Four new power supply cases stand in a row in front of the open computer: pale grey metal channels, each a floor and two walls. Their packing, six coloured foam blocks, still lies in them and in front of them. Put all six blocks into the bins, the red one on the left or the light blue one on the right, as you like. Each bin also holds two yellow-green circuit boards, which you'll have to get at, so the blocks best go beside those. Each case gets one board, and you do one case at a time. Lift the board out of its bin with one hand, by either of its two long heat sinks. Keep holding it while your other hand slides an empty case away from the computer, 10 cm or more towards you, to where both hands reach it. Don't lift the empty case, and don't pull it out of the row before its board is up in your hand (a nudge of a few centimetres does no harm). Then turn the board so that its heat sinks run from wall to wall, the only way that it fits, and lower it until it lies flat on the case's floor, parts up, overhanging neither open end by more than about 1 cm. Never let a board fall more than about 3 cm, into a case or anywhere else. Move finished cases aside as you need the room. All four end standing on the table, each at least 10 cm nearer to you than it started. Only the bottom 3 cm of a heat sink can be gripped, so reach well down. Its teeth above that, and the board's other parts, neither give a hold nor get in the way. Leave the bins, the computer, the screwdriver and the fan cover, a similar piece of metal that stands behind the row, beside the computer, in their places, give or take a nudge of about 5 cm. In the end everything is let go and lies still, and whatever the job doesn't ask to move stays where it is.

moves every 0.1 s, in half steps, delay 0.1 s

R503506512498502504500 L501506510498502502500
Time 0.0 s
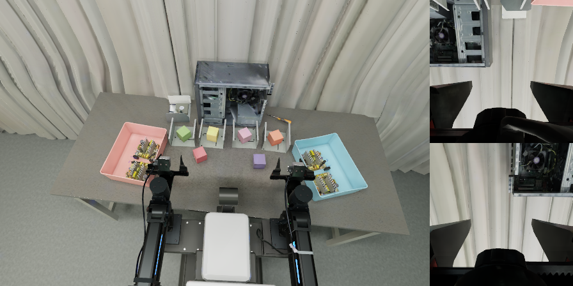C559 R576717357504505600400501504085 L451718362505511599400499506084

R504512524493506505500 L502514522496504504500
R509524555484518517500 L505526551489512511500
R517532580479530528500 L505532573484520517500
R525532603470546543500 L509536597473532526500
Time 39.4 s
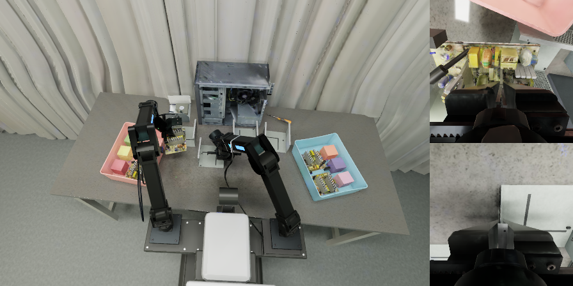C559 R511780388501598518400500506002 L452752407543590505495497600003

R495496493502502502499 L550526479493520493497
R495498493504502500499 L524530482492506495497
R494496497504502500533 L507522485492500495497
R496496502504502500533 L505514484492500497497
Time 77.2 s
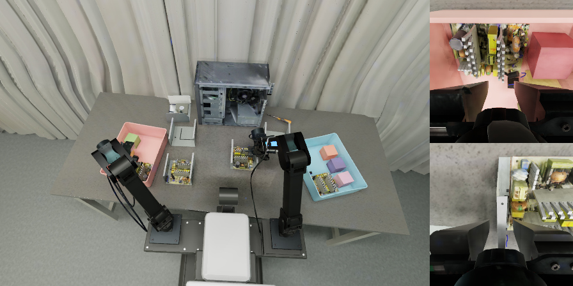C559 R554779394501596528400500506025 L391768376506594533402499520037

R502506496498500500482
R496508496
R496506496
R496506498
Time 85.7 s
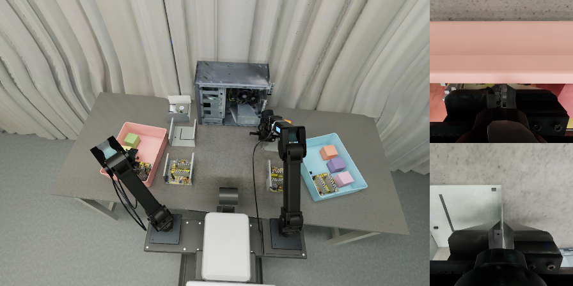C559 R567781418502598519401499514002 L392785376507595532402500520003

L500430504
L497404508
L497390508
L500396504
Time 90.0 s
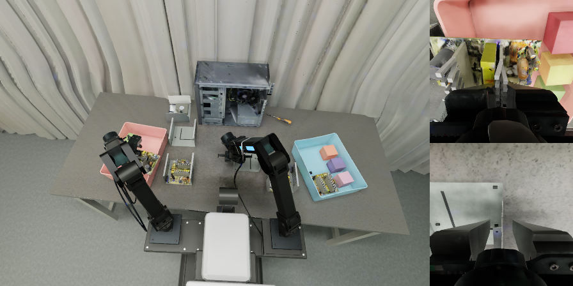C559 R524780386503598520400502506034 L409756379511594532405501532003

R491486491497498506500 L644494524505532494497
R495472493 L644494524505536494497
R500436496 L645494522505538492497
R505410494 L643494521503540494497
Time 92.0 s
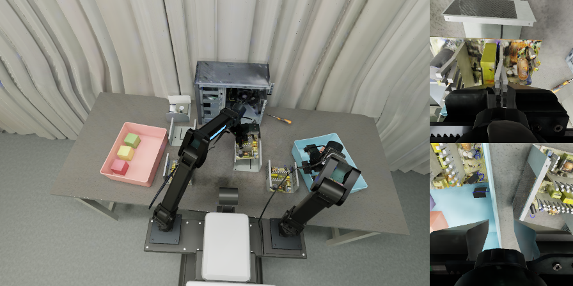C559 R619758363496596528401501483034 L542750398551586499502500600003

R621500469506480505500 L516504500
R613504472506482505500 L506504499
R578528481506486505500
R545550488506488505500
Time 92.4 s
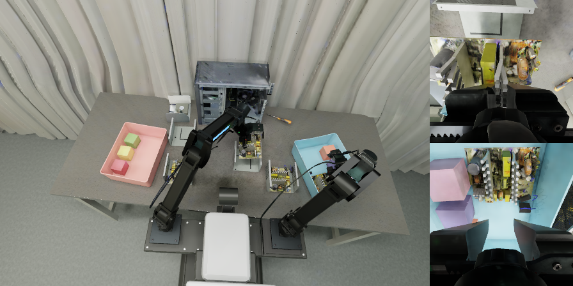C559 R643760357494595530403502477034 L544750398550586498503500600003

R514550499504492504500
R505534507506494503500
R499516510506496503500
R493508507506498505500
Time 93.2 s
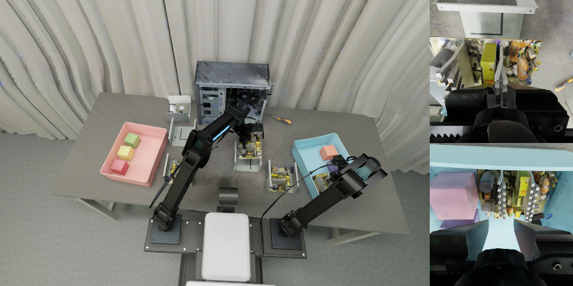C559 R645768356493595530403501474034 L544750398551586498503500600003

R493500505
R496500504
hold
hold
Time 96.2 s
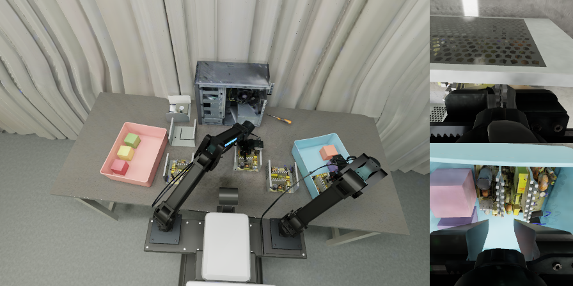C559 R644768357491595531404500473034 L545786398535594497505502600003

L489508509
L489508505
L490506503
L492506503
L492506503
L492506503
L492504503
L492504503
L492504503
L494504503
L494504503
L492504503
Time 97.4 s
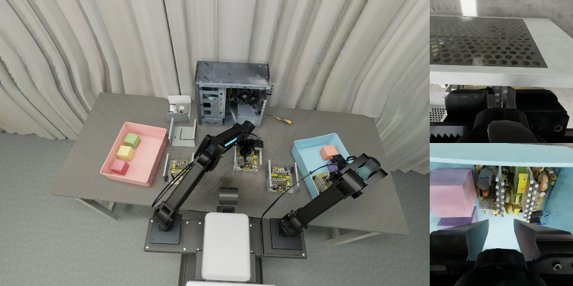C559 R644768357491595531404500473034 L545786398535594498505500600003

L494504501
L494504499
L494504499
L494502501
L494502501
L494504499
L494504499
L496502502
L494502501
L494504499
L494502499500498502529
L494502501500498502529
L505496494498502500521
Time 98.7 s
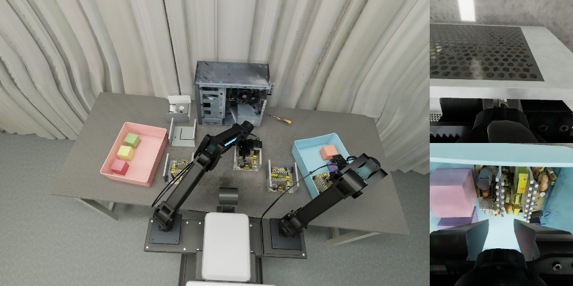C559 R644768357491595531404500473034 L542788400532595500503499600019

L526488480497506494500
L524476480497506494500
L519464486497506494500
L515428491499504494500
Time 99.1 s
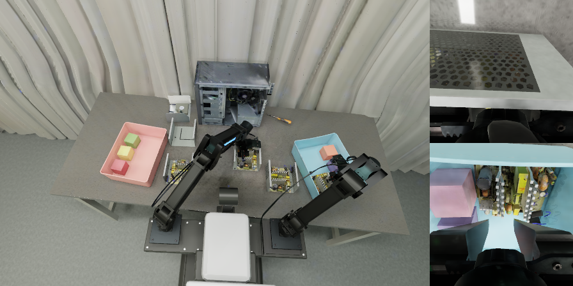C559 R644768357491595531404500473034 L542787400531595500502499600031

L511402495
L496388500
L482390502498500498500
L443422513496482500500
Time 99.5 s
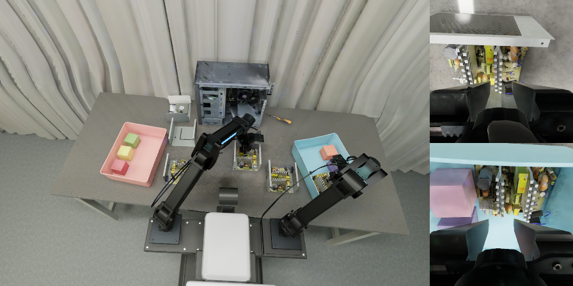C559 R644768357491595531404500473034 L542768401533595501503498600031

L414452520494464499500
L386480534494438501500
L375490545496420504500
L375492547498404504500
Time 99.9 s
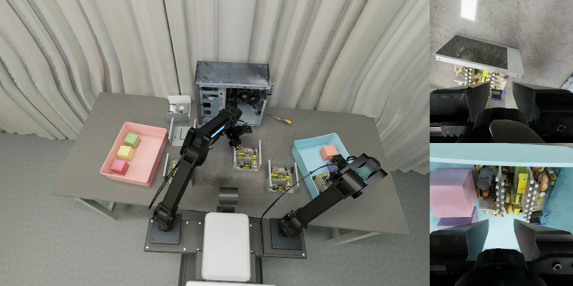C559 R644768357491595531404500473034 L520764405528596506469503595031

L375490547498396504500
L375490549496394504500
L371490548496394504500
L371492544495402506500
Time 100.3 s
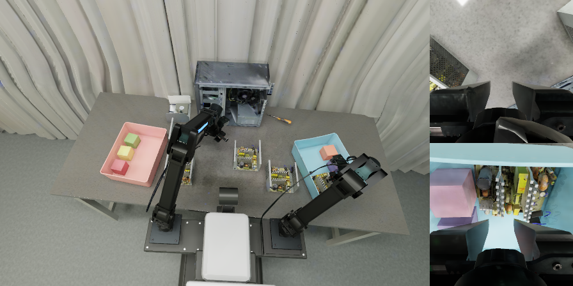C559 R644768357491595531404500473034 L497763413517597516422503563031

L376492541497410506500
L397492532498432504500
L415496526498450504500
L446498517500472502500
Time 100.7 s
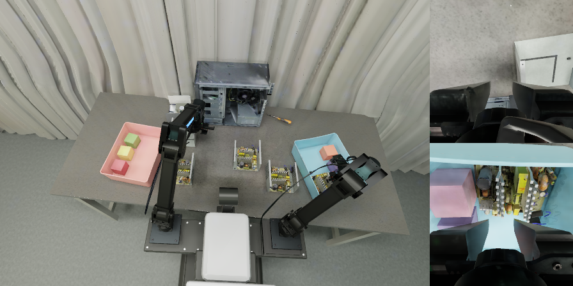C559 R644768357491595531404500473034 L473763420503598519401500513031

L467496511500484502500
L489496507500494500500
L500496504
L502496502
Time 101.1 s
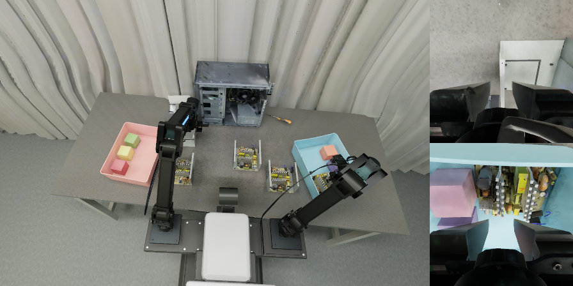C559 R644768357491595531404500473034 L468763422501598519400500506031

L502494502
L504494502
L502496502
L502496500
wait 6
R500512500 L500512500
R500524500 L500522502
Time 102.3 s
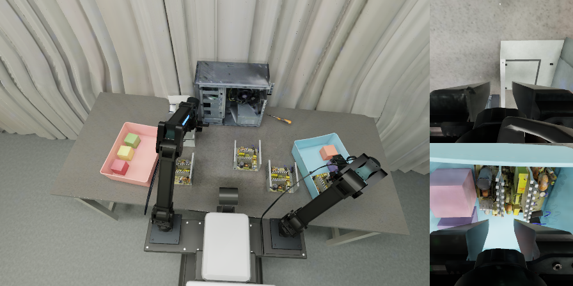C559 R644768357491595531404499473034 L469763422501598519400500506031

R500548500 L500548502
R500568500 L502574500
R502568500 L500580500
R504558502 L500572502
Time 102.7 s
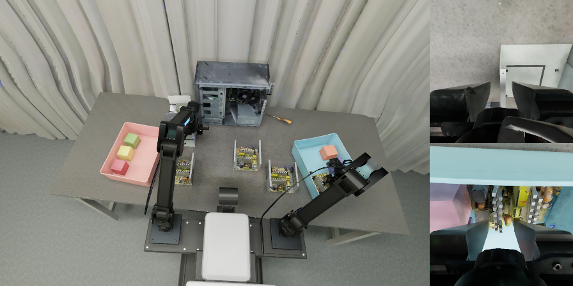C559 R644778357490595530404498473034 L469772421501598519400500506031

R506540503 L499548506
R502530500 L500534504
R502514500 L500518502
R502506500 L500510500
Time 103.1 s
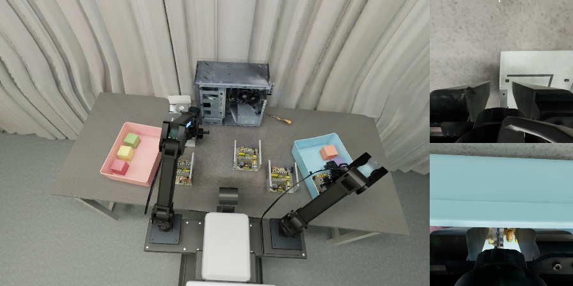C559 R644785357490595531404499473034 L469780422501598519400500506031

R502502498502500500466 L500508498500500500469
R500502498502500500466 L500506498500500500469
R500502498500500500480 L498506498500500500482
L498504500
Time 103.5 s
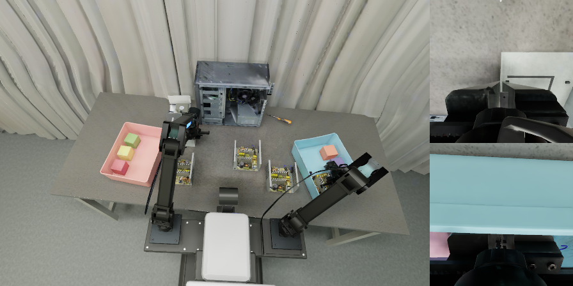C559 R645785357491594532404500473003 L469781422501598520400500505002

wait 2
R498490500
R500478500
R498452498
R500428500
R505400509506500499498
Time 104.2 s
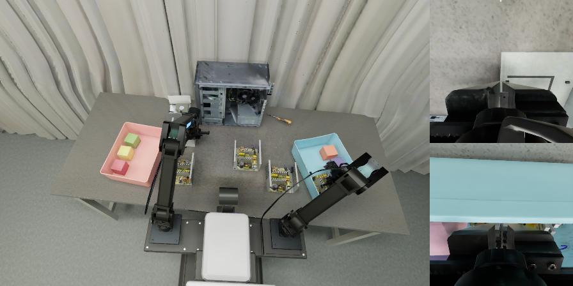C559 R643780355490595529404497473003 L469781422501598520400500505002

R505388511506500499498
R503394508
R499408506
R497436506
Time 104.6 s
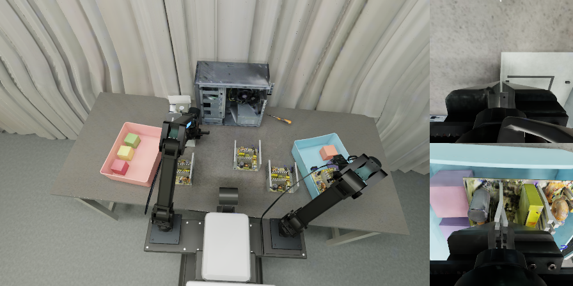C559 R644764356491595529404499473003 L469781422501598520400500505002

R497452506
R501468508
R503476510506500499498
R507480513506500497498
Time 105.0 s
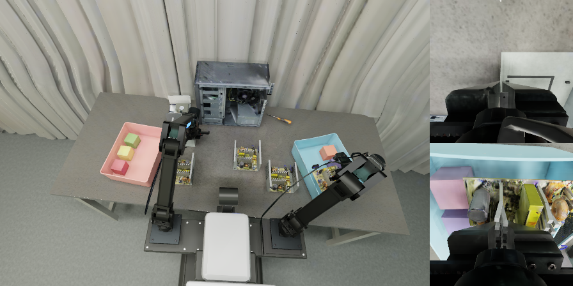C559 R643760355489595528404497473003 L469781422501598520400500505002

R507480513506500497498
R507480511506500497498
R507480511506500497498
R505484511506500499498
R501492506
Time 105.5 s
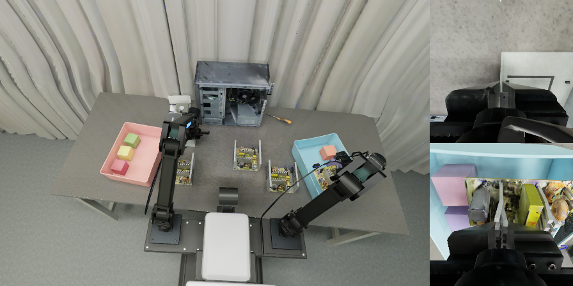C559 R644758356491595530404499473003 L469781422501598520400500505002

R500496504
hold
hold
hold
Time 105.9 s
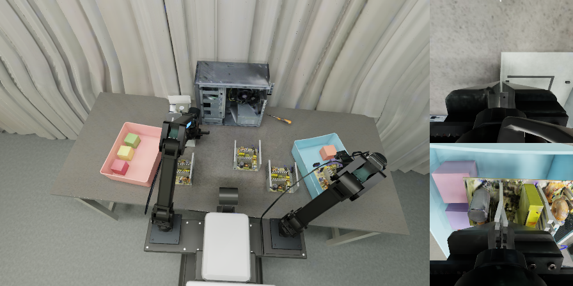C559 R644758357490595531404499473003 L469781422501598520400500505002

L512500499
L524498496500500498498
L557496491
L592494487499500494498
L631494478497504492498
L645494471495504491498
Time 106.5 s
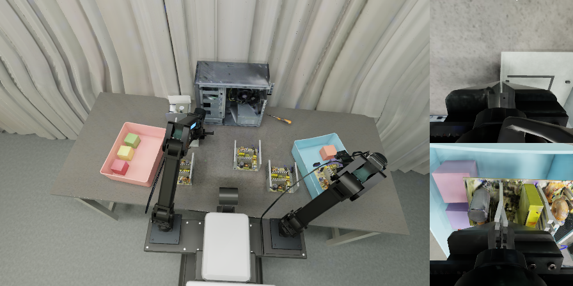C559 R644758357490594531404499473003 L477781421499598521400498505002

L640496465492502495498
L632494462492500497498
L602494439494498497498
L576494415494498499498
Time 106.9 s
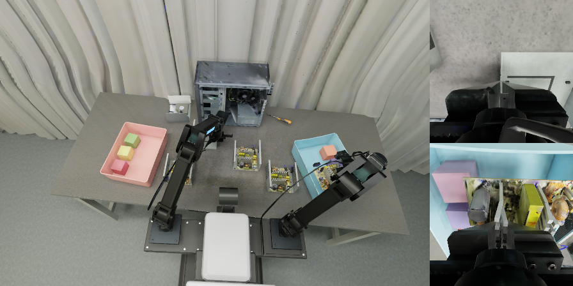C559 R644758357490594531404499473003 L505781415501598521400500508002

L540496391492498499498
L514496377492498499498
L501494386492498501498
L501492406494498499498
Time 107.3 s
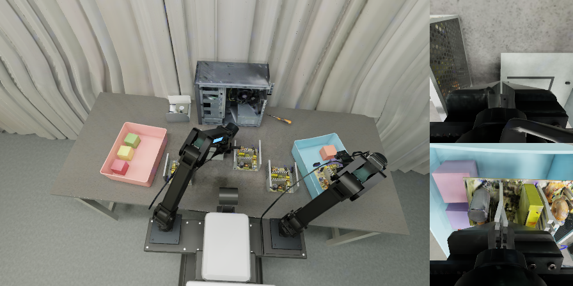C559 R644758357490594531404499473003 L509781397501598519400499508002

L500492438
L500492458
R496488502 L500492478
R492474501 L501492486
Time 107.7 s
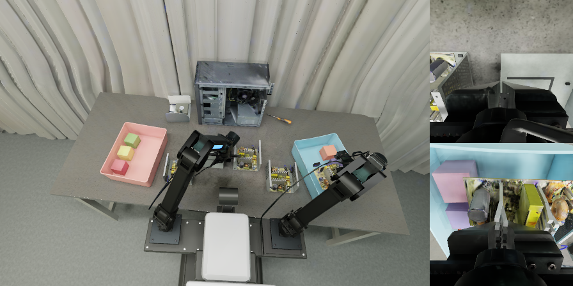C559 R644757357490594531404499473003 L509781387501598518400500508002

R461472512500496500498 L501494492500500500498
R432480522500492502498 L501496492502498500498
R391496530500484504498 L501494492502498500532
R370506536502478504498 L501494494500498502532
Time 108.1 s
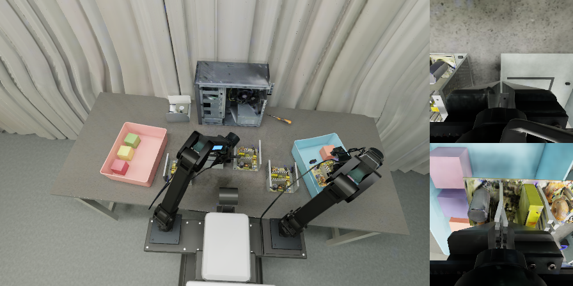C559 R636752360489594532405500469003 L509781386501598519400499507006

R362508539502474504498 L500492496498500502523
R365506544504472504498 L502492498498500500505
R363504545506470505498 L500478496
R361506543506468505498 L502464496
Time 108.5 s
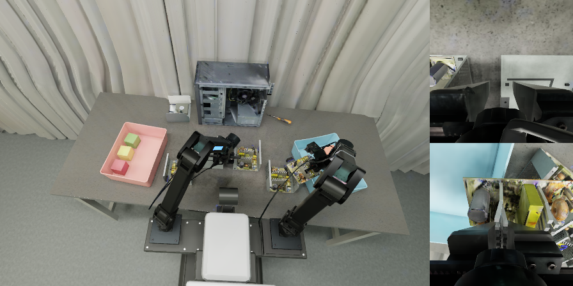C559 R606753368479593529414497449003 L509781385500598519400498507033

R361506543506466505498 L500430496
R363504543506464505498 L497402494
R361504543505462507498 L468404479500500500540
R359504543505460507498 L441422462498500500540
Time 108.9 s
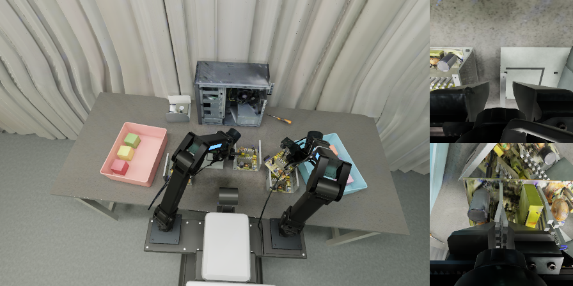C559 R579753375470592526430497428003 L508765385501598521400500506046

R359506543505460507498 L405460441496500502537
R361504547505460507498 L386482429496502500518
R361504547505462507498 L382492429498502500507
R359504545505462507498 L386490433
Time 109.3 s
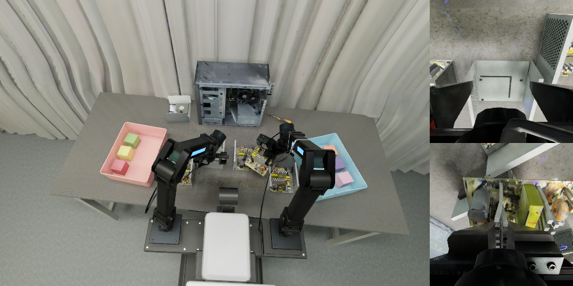C559 R555754382462590519450497414003 L489761373499598518400498505082

R357504543505462507498 L405492443502504496500
R358504541505464507498 L422492453502506496500
R360504541503466506498 L452492471502506496500
R360504539503466506498 L471494483
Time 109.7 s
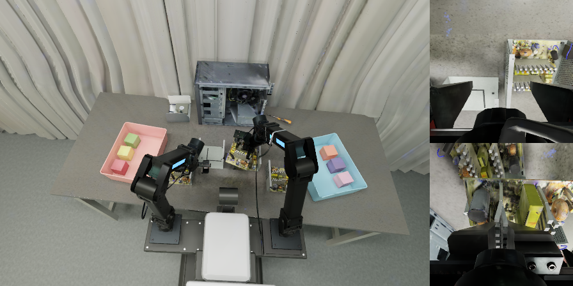C559 R528755391455589511473499404003 L470760362499598518400498505083

R364504537503470506498 L491496493
R364506533504472504498 L500496498
R385506527502478504498 L506494501
R405506523500484502498 L506496501
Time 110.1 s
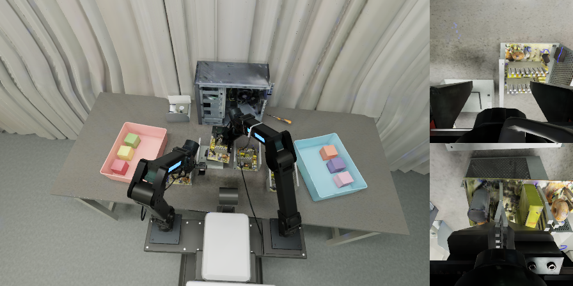C559 R500755399451587504493501400003 L467759361500598519400499506083

R440508514498490502498 L504496500
R461508510
R482508504
R490506503
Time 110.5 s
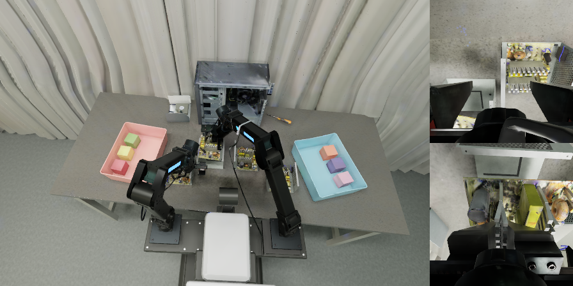C559 R492755401450587501498500400003 L468759361501598519400500506083

R494504501
R496504502
R496506502
R494506501
R496504502
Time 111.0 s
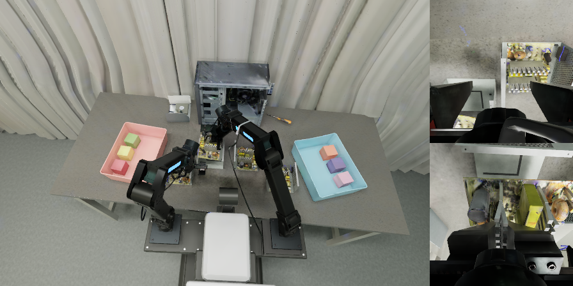C559 R491756401450587501498500400003 L468759361501598519400500506083

R496504500
hold
hold
hold
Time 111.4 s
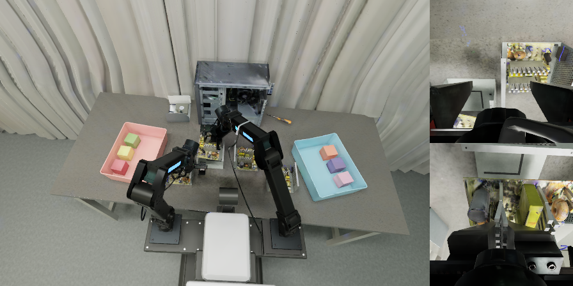C559 R491756401450587502498500400003 L468759361501598519400500506083

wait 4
R504510504
R505522509
R513536509
R520544506
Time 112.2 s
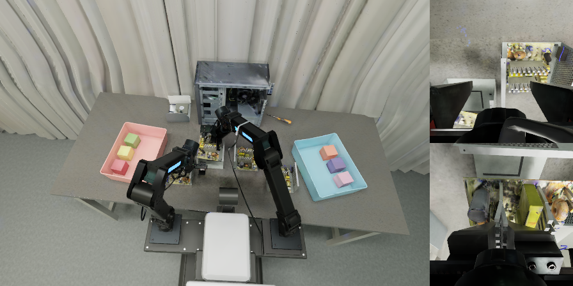C559 R491760402450586501497499400003 L468759361501598519400500506083

R522546504
R518546504
R510548505503500494498
R502552504503500486498
